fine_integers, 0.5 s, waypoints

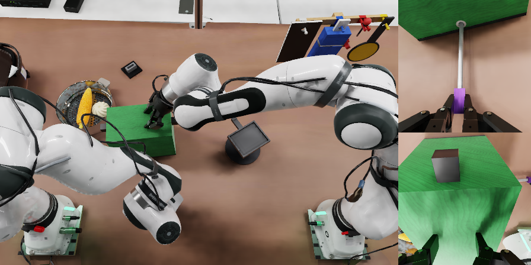R 308 182 215, -7 56 -82, -99 -12 1, 57. L 83 182 29, 49 32 -81, 12 -95 -30, 16. Camera -151 -7 1105, 42 0 -91, 2 -100 1
30757,18206,21485,-19974,17787,6321,5652,8348,18239,2863,-27110,-444,-7474,1629

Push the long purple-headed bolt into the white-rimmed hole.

30316,17476,18620,-20379,17792,6314,5638,13605,18973,3079,-26988,-517,-7378,0
